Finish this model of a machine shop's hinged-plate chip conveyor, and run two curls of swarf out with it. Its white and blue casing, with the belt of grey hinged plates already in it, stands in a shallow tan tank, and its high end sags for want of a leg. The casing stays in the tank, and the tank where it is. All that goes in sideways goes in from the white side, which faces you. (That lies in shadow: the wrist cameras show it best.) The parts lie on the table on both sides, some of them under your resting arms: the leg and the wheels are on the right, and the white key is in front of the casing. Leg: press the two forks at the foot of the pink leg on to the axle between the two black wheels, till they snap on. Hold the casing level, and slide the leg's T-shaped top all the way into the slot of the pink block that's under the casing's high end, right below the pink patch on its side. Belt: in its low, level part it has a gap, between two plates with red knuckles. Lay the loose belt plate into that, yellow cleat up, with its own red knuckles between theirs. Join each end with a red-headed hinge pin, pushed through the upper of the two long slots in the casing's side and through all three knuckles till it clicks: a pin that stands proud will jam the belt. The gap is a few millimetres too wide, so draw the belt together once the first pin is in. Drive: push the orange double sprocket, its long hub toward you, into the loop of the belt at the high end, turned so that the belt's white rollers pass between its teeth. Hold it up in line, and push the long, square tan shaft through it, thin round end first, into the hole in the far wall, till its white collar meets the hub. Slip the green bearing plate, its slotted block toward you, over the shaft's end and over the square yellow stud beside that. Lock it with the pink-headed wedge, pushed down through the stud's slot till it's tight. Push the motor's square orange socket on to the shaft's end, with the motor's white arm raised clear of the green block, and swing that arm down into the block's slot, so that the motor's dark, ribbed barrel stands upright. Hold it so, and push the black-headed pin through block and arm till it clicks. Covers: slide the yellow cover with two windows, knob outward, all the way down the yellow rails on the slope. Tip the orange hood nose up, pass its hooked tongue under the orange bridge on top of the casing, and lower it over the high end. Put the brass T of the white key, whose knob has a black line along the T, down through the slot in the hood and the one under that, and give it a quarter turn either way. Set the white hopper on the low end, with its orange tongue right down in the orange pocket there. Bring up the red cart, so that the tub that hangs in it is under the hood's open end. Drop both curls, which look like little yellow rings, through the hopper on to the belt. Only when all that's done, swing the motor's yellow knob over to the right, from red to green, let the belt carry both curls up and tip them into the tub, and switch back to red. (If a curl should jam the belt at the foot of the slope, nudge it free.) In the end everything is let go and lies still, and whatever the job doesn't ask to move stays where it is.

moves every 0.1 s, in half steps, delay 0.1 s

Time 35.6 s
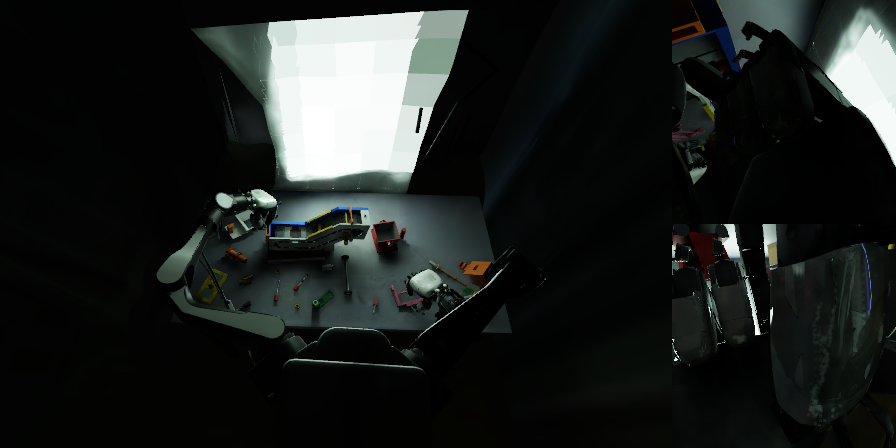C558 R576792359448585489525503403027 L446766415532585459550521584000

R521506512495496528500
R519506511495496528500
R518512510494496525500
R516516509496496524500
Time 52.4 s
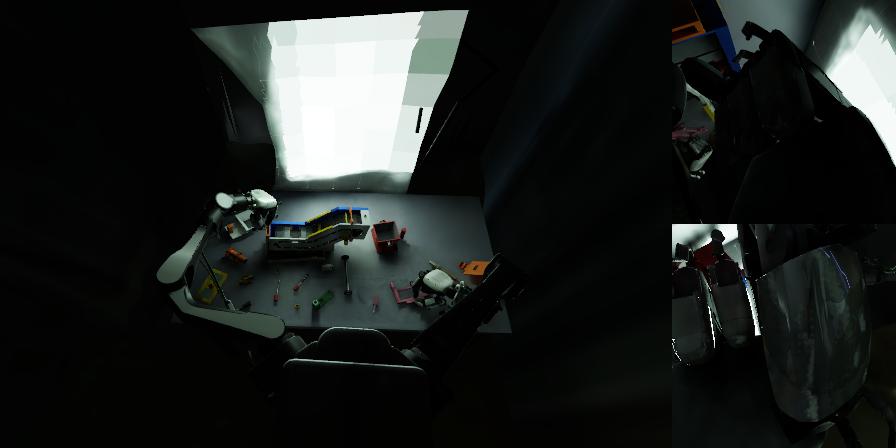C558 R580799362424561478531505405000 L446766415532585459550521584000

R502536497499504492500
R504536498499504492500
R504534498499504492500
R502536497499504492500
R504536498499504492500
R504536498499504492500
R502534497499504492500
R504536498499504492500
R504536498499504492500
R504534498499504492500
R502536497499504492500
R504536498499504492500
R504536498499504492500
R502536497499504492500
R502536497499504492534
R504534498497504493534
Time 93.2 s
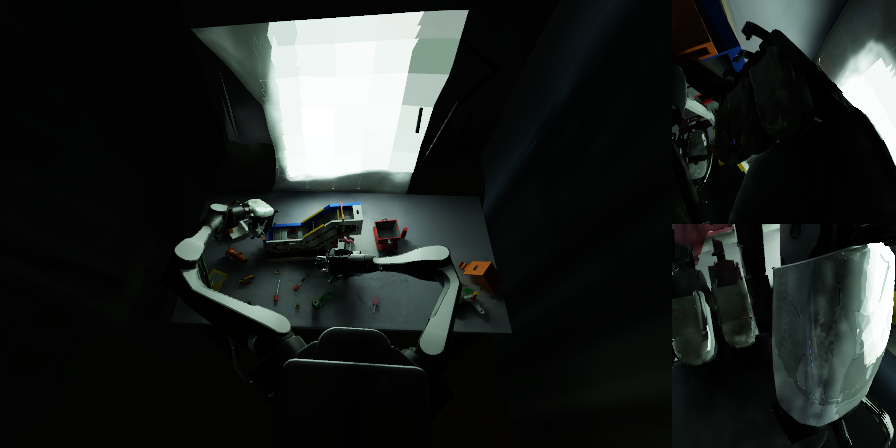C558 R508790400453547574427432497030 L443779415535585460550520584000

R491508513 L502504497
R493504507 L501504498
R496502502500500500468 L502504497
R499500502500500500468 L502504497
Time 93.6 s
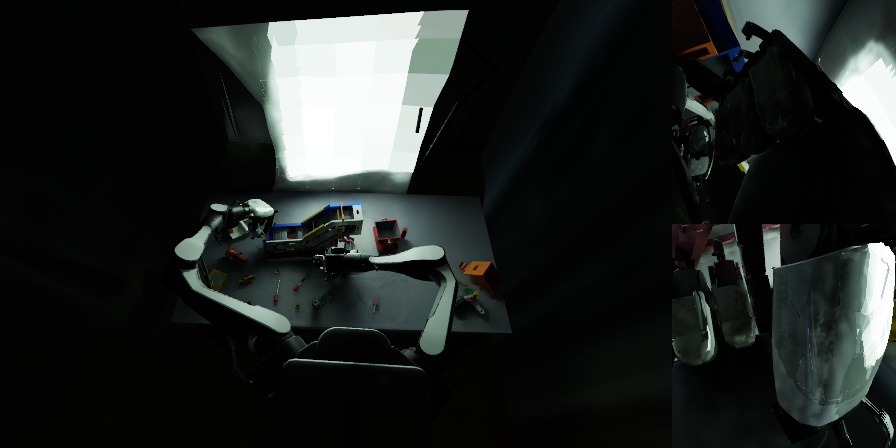C558 R507791401454548575426433498022 L443779415535585460550520584000

R500500503500500500482 L502504497
R499500502500500500489 L502504497
R499500502500500500489 L502504497
R500500500500500500489 L501504498
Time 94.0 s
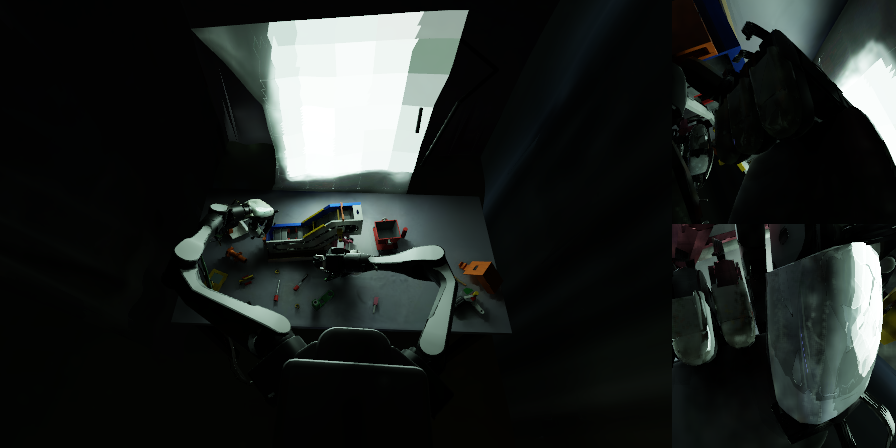C558 R507791401454548575426433498016 L443779415535585460550520584000

L501504498
L502504497
L502504497
L502504497
L501504498
L501504498
L502504497
L501504498
L501504498
L502504497
L502504497
L502504497
L502504497
R505494496502498514490 L501504498
R511486491503496527490 L501504498
R520486489503492534490 L502504497
R527486489503492534490 L502504497
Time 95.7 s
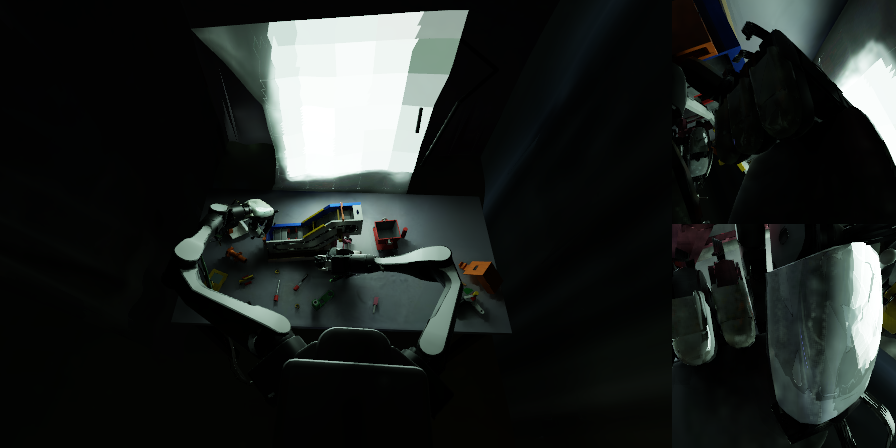C558 R507789400446540574436423494016 L443779415535585460550520584000

R526486491502492536490 L501504498
R526486491500492534490 L502504497
R529488493499492536490 L502504497
R532490496499492536490 L502504497
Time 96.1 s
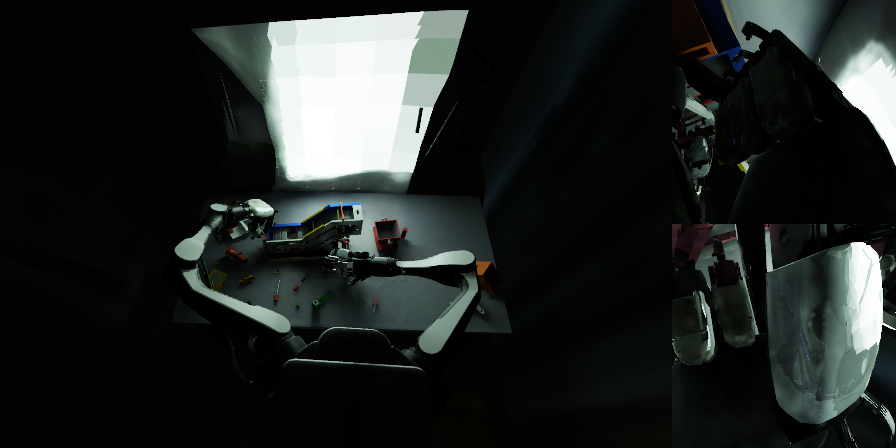C558 R509787398432524569458410489016 L443779415535585460550520584000

R536494501499496533490 L502504497
R538496502499496533490 L502504497
R535496502499496533490 L502504497
R532498503498498530490 L502504497
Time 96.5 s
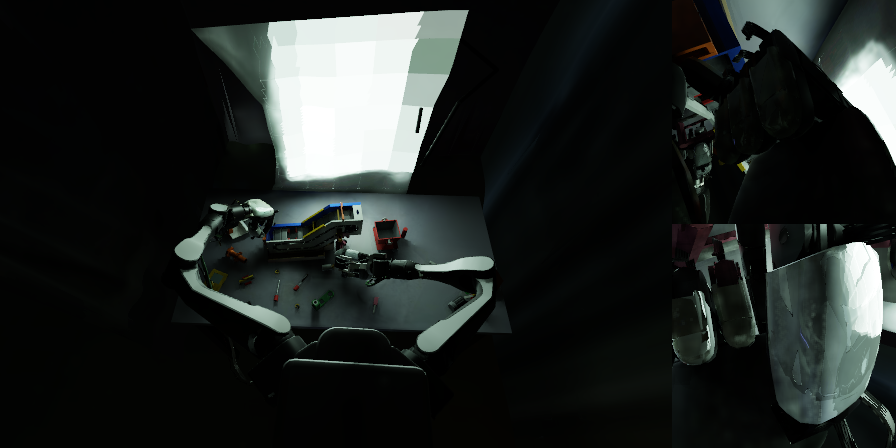C558 R512785397424506565482402489016 L443779415535585460550520584000

R527500504499500519490 L502504497
R524502507499500516490 L502504497
R521502508498500520490 L502504497
R524502507498500523490 L501504498
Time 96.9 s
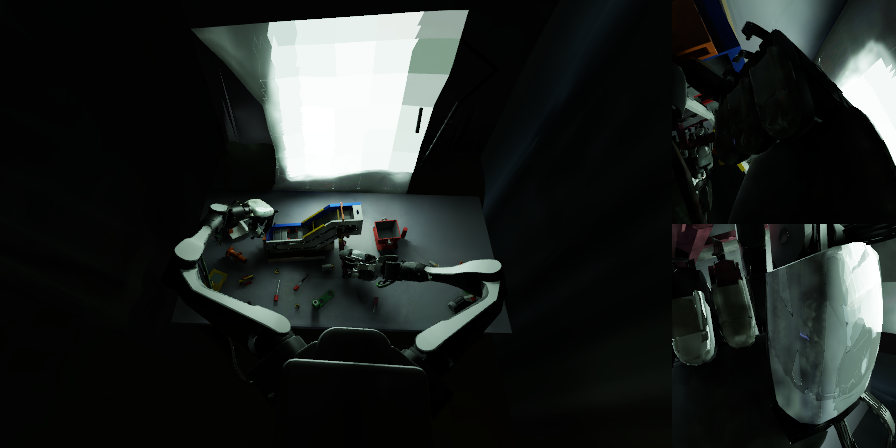C558 R515785397423496564497401490016 L443779415535585460550520584000

R525502506498498523490 L501504498
R518504505498498513490 L502504497
R511504505 L502504497
R507502505 L501504498
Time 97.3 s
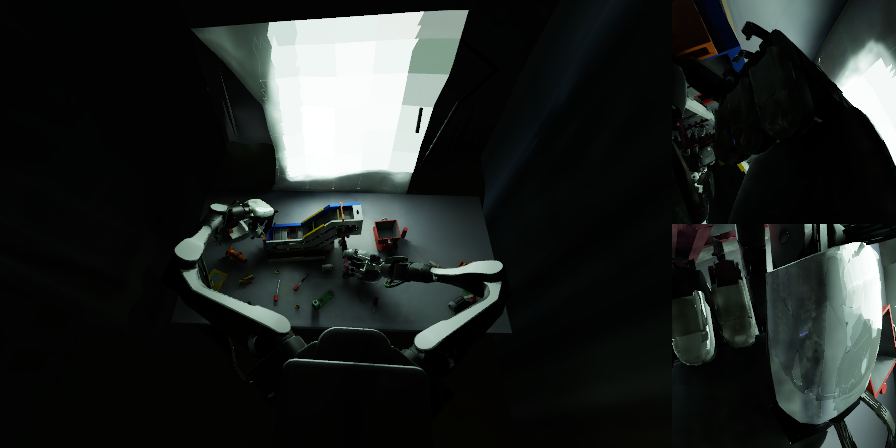C558 R518784397423488562508401491016 L443779415535585460550520584000

R503502502 L501504498
R503502502 L502504497
R503502502 L502504497
R503502502 L502504497
R503502502 L501504498
R503502502 L502504497
L502504497
L502504497
L502504497
L501504498
R504500505 L502504497
R504500508502502501490 L502504497
R506498512 L502504497
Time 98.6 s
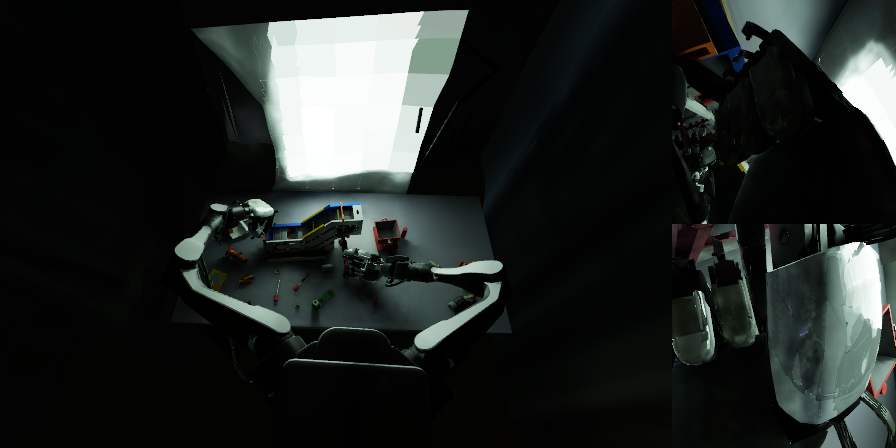C558 R519784399424487564509401491016 L443779415535585460550520584000

R506498509 L502504497
R501496506 L502504497
R499498504 L501504498
L501504498
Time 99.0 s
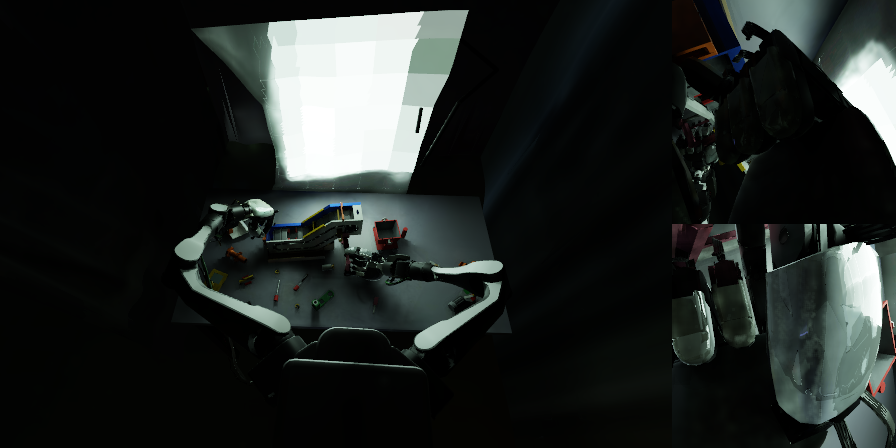C558 R519785400424487563508401490016 L443779415535585460550520584000

L502504497
L502504497
L502504497
L502504497
L502504497
L502504497
L501504498
L500504497
L502504497
L502504497
R498498503 L502504497
R495496507 L501504498
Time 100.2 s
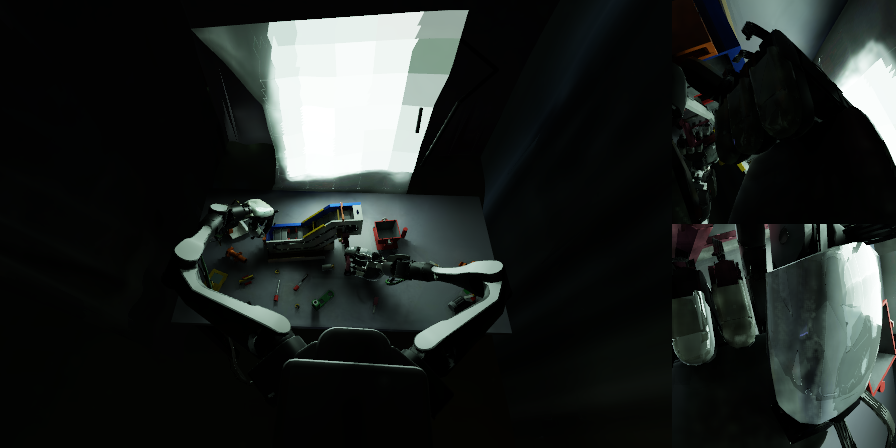C558 R520785400424488564508401490016 L443779415535585460550520584000

R497498508 L502504497
R495498507 L502504497
R497498505 L501504498
R497498505 L501504498
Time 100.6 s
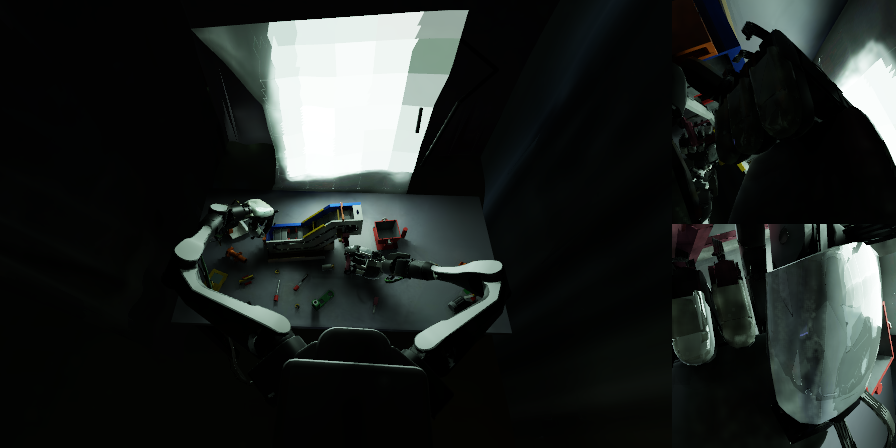C558 R519785401424488563508401490016 L443779415535585460550520584000

R498496506 L502504497
R497496508 L502504497
R497498508 L502504497
R499498509 L502504497
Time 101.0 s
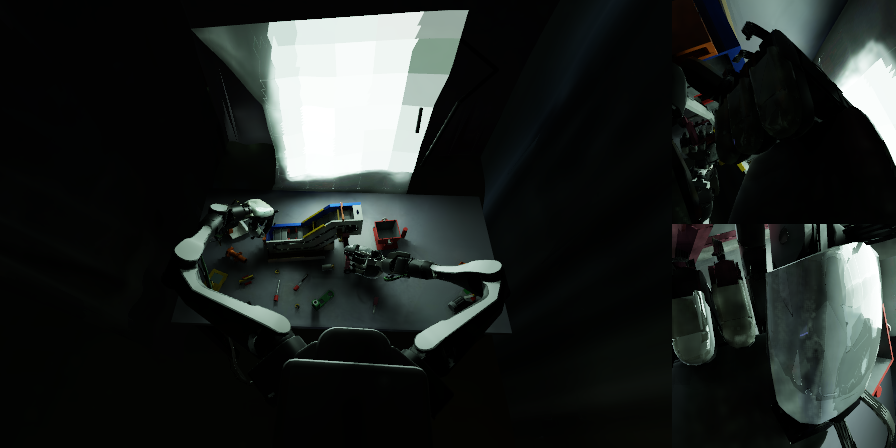C558 R519785402424488563508401490016 L443779415535585460550520584000

R499498504 L502504497
L502504497
L501504498
L502504497
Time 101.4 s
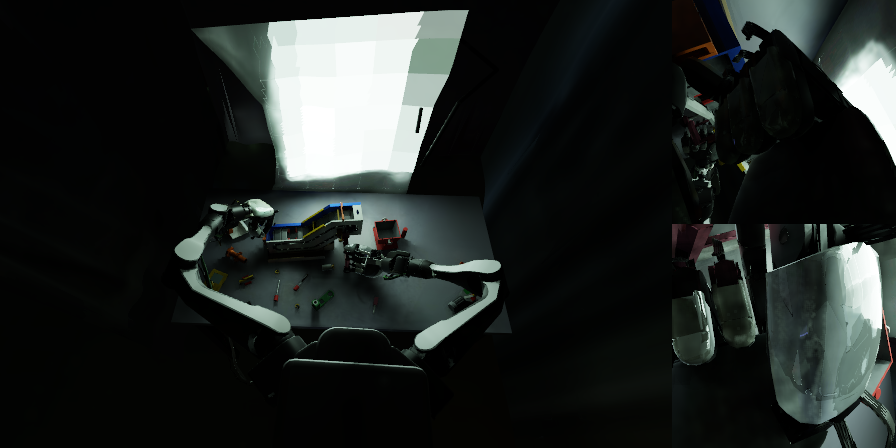C558 R519785403424488563508401490016 L443779415535585460550520584000

L502504497
L500504497
L502504497
L502504497
L502504497
L502504497
L502504497
L502504497
L502504497
R499500509 L501504498
R498500520502500501490 L501504498
R497500518 L502504497
R499500516 L502504497
R499500516 L502504497
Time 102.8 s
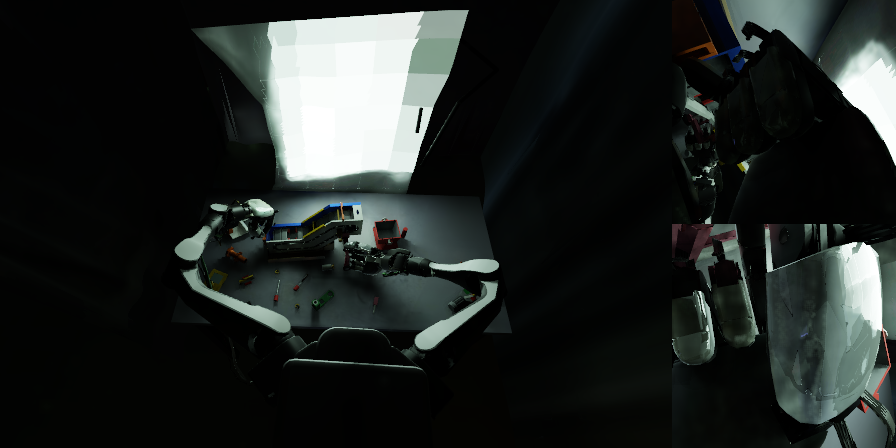C558 R519785405424487563509401490016 L443779415535585460550520584000

R497498518 L502504497
R497498518 L502504497
R497498518 L502504497
R497498518 L501504498
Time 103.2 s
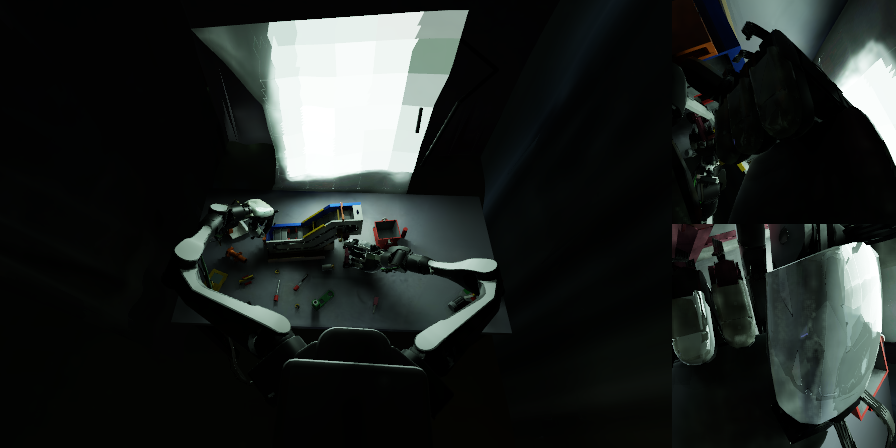C558 R518785408424487563509401490016 L443779415535585460550520584000

R498498513 L502504497
R500498507 L502504497
L501504498
L502504497
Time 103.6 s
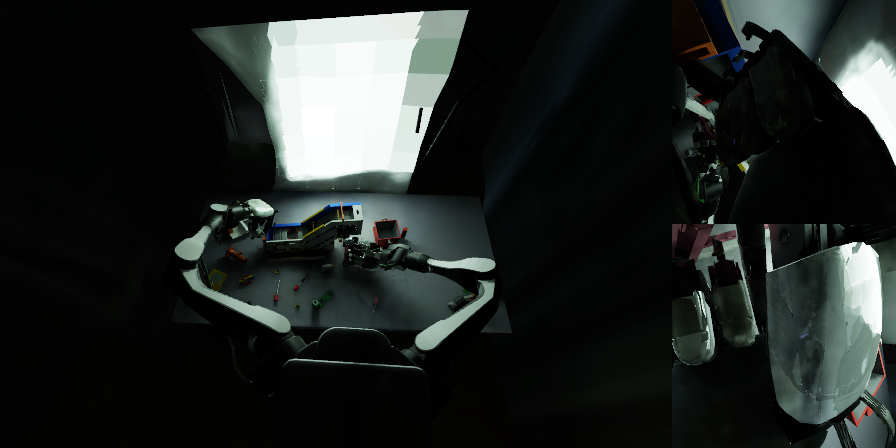C558 R518785410424487563508401490016 L443779415535585460550520584000

L502504497
L502504497
L502504497
L502504497
L502504497
L502504497
L502504497
L502504497
L501504498
L502504497
R500500500500500503523 L502504497
R500500500500500503523 L502504497
R500500500500502500515 L501504498
R498504496498500499510 L502504497
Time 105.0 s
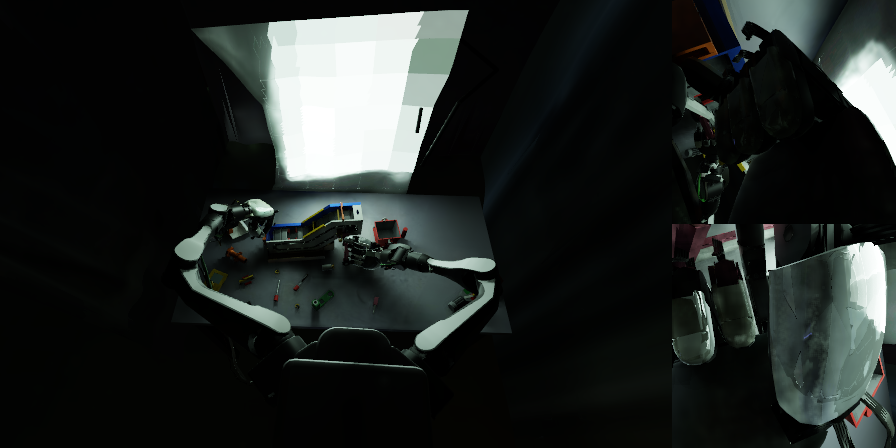C558 R519784411425486565510401489025 L443779415535585460550520584000

R523504482497498498506 L502504497
R553506473494502498505 L502504497
R561498457486510495500 L502504497
R556492441480514491500 L502504497
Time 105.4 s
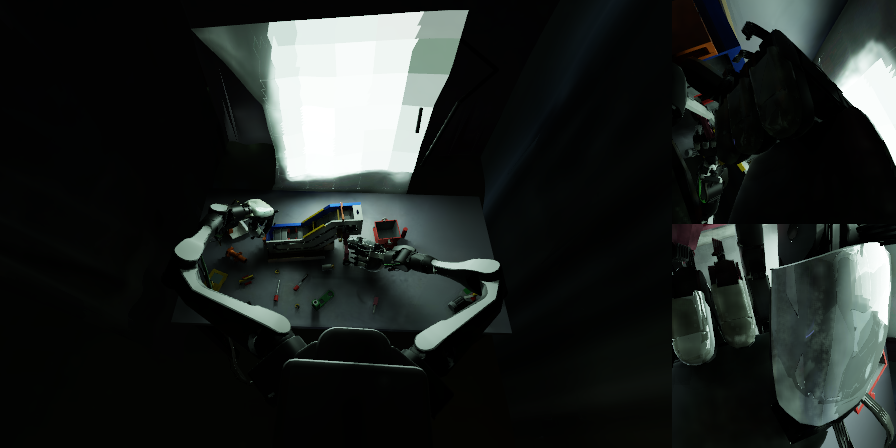C558 R525784407427489567509401494027 L443779415535585460550520584000

R536486438481510492496 L502504497
R495488441483506496495 L501504498
R464492443484506499500 L502504497
R445494442486502500500 L502504497
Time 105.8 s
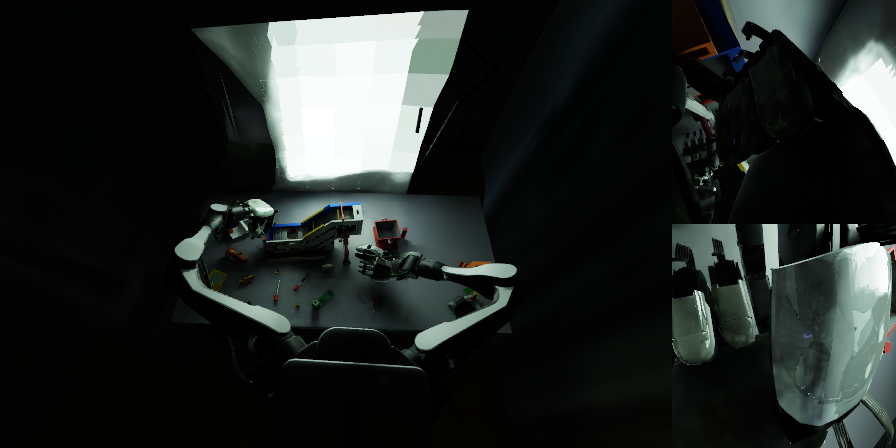C558 R528782398433501574505400505027 L443779415535585460550520584000

R441502444486506492492 L502504497
R446512452487514484492 L502504497
R458510463492506487494 L501504498
R468512473498504486492 L502504497
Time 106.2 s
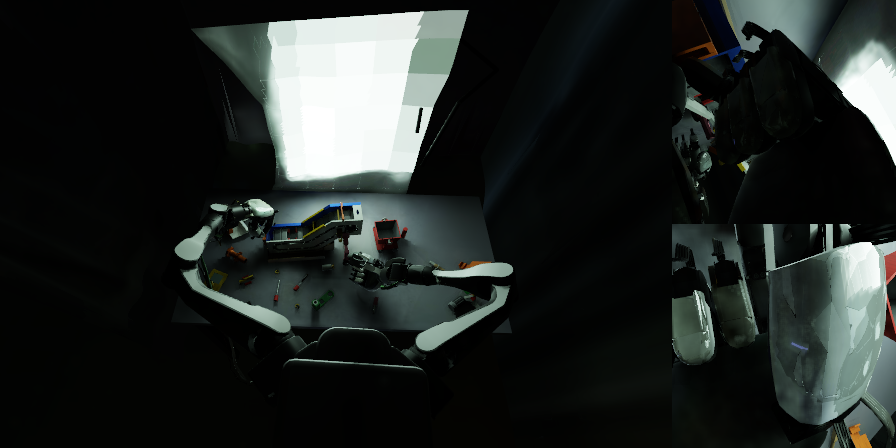C558 R520784390439511579499401513020 L443779415535585460550520584000

R487518491500516478493 L502504497
R495526497502518472493 L501504498
R493524500506514475500 L502504497
R486516495503508485500 L502504497
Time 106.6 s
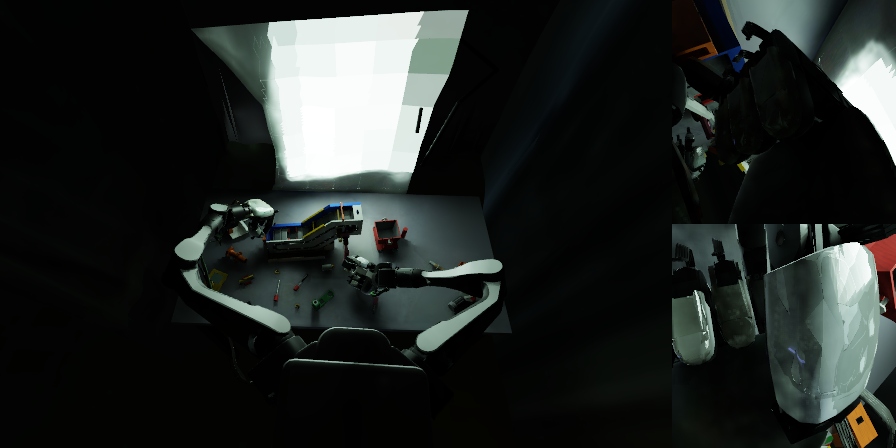C558 R521787392453518587485402512009 L443779415535585460550520584000

R486512500502504490493 L502504497
R491508506504506491494 L502504497
R496508512504506491500 L501504498
R495508511504506491500 L502504497
